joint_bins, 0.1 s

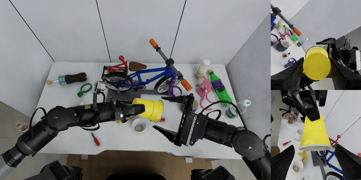R joints 30 50 -53 55 42 -87, 173 -77 401, 42 87 -28, 85 -26 46, 85. L joints -42 64 -60 -69 35 19, 186 -1 419, 26 -95 -19, -52 -30 80, 51. Camera 1 -6 850, 49 2 -87, 3 -100 -1

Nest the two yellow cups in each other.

131 130 128 127 124 129 217 128 128 128 128 128 128 126
